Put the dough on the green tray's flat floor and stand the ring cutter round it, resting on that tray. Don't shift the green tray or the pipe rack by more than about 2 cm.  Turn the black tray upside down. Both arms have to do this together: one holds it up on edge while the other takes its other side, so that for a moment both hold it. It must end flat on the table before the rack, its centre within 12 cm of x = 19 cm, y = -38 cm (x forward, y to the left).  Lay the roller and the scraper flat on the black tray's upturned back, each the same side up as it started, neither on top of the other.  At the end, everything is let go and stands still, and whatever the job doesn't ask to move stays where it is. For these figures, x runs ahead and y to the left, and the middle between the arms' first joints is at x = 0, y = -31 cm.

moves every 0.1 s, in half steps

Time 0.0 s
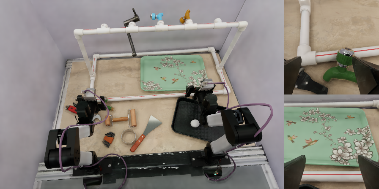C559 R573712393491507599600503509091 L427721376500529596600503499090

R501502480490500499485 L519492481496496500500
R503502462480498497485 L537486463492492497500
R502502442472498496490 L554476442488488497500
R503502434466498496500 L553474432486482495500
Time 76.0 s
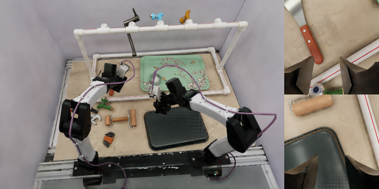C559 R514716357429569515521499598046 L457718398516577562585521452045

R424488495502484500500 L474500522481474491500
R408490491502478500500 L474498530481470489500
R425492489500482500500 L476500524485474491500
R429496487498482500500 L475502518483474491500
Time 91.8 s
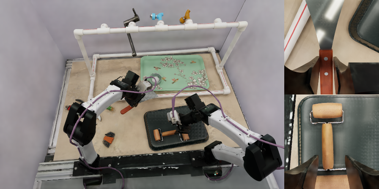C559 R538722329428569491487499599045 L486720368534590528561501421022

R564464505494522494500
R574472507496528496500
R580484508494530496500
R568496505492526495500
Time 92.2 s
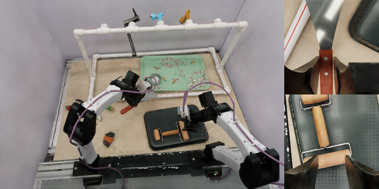C559 R550717332428570505506499600045 L486720368534590528561501421022

R568498505494526496500 L523500494500506502490
R570496507494528498500 L547498485500512502490
R560494506496524498500 L551498486500512500490
R562494508496526498500 L567498487502516500490
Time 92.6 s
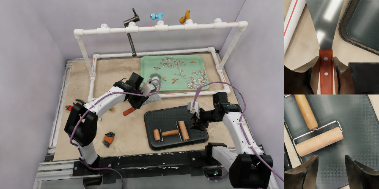C559 R561717335431570517524500597045 L492720363536590525555501417022

R556492508498522498500 L575498493502516500490
R559492510498524498500 L581500494500516500490
R565492513496528498500 L589502488500518502490
R563494511496526500500 L589504484500518502490
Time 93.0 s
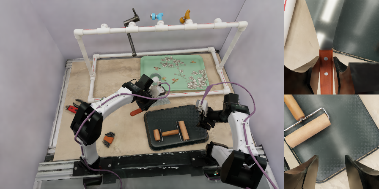C559 R569716337434570528537498593045 L502719361539589522547501412022

R563494511496526500500 L587504484500518502490
R563496511494528502500 L587504484500518502490
R563496511494528502500 L587504484500518502490
R561494512496528502500 L587506486500518502490
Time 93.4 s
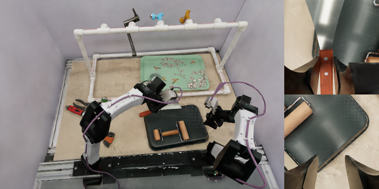C559 R581716340441570540555499584045 L518719356542589517535501406022

R555494510496524502500 L587506484500518502490
R549494510496520500500 L589506482500520504490
R545494511496518502500 L588508480500520504490
R530496506496512502500 L577524483500518504490
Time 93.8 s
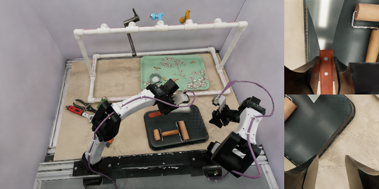C559 R589716342446570547565500576045 L532719353544589513525502403022

R516498503496506502500 L561542484498516504490
R504498500 L547550489498512504490
L538546495498510502490
L530538502500506500490
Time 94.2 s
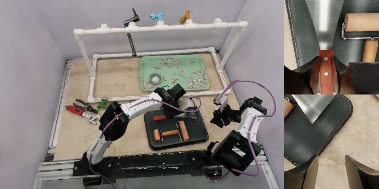C559 R590716342446570547566500575045 L537725349541591508518500402022

L526530508
L525526512504502494490
L523528512504502494490
L517534509
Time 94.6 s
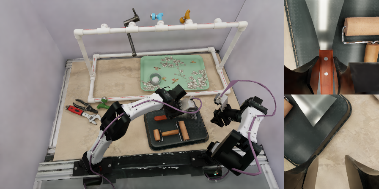C559 R591715343446570547566500575045 L538726350543590508517501402022

L514542507
R498502496 L512544505
R500502496 L512542505
L512536505
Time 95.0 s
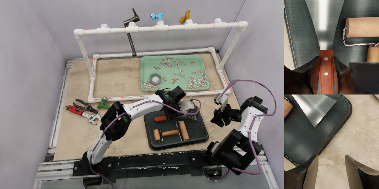C559 R591715343446570547566501575045 L538729350543590509517501401022

L512530507
L514526507
L512524505
L512526505
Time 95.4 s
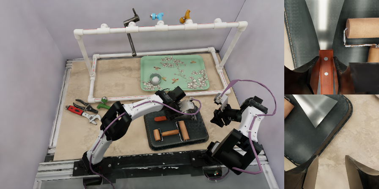C559 R590715342446570547566501575045 L539730350543590509517501401022

L512524505
L512524505
L510524505
L510524505
L510524505
L510524505
L510524505
L510522503
L508516503
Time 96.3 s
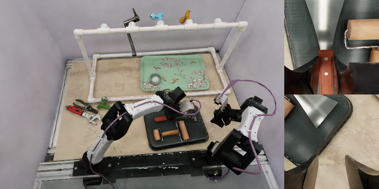C559 R591715342446570546566501575045 L539731350543590508517501401022

L508514503
L508514503
L508514503
L508514503
L508514503
L506512502
L506506502
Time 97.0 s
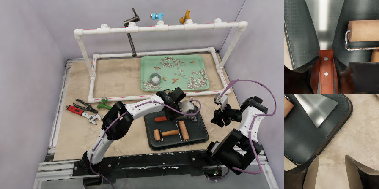C559 R591715342446570546566501575045 L539732350543590508517501401022

L506504502
L506504502
L506504502
L506504502
L506504502500500500516
L504504500500500500516
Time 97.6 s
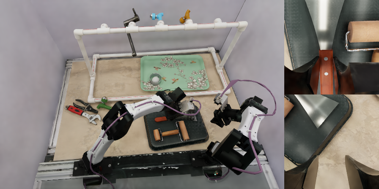C559 R591715342446570546566501575045 L539733350543590508517501401029

L504502500500500500516
L504500500
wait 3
L502474502
L502450502
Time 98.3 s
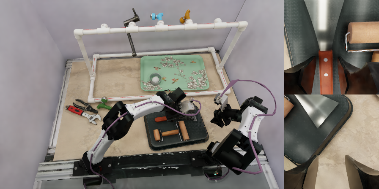C559 R591715342446570546566501575045 L540732351543590509517501401037

L488418493
L471400482
L441412462
L421410450
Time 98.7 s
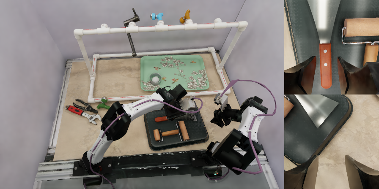C559 R591715342446570546566501575045 L538724349542590508517501401037

L423416450
L421432450
L431452457
L433470461
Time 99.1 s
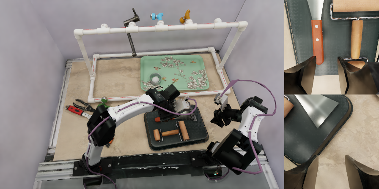C559 R591715342446570546566501575046 L528715343543590509517501401037

L442472468
L459474479
L463474479
L463476481
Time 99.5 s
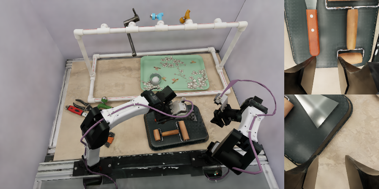C559 R591715342446570546566501575046 L524714340543590508516501401037

L461480479
L465476481
L467476482
L465478481
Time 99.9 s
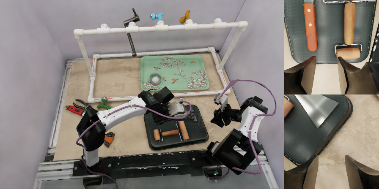C559 R591715342446570546566501575045 L522712338543590509516502401037

L465480481
L467482484
L473484486
L477486488
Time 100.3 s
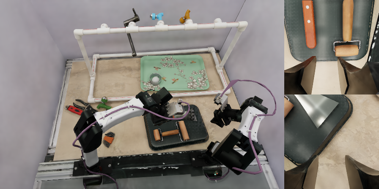C559 R591715342446570546566501575045 L520711337544589509516502401037

L479488488
L479488490
L479488490
L479488490
L479488490
L479488490
L481490491
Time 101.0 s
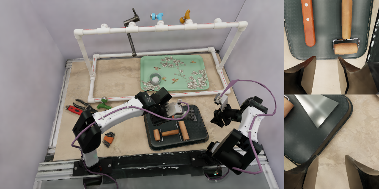C559 R591715342446570546566501575045 L519711336543590508516502401037

L486492495
L492498497
L496504500
L496504502
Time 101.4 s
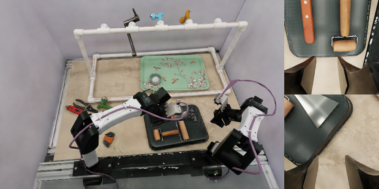C559 R591715342446570546566501575046 L518709335544590508516502401037

L498504502
L498504502
L498504502
L498504502
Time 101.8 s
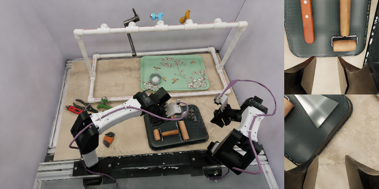C559 R591715342446570546566501575046 L518709335543590508516502401037

L498504502
L498504502
L498504502
L498504502
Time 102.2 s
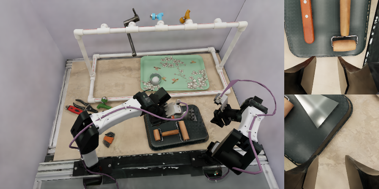C559 R591715342446570546566501575046 L518709335543590508516501401037

hold
hold
hold
hold
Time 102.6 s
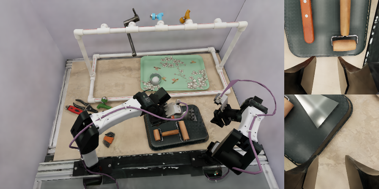C559 R591715342446570546566501575046 L517710335543590508516501401037

done
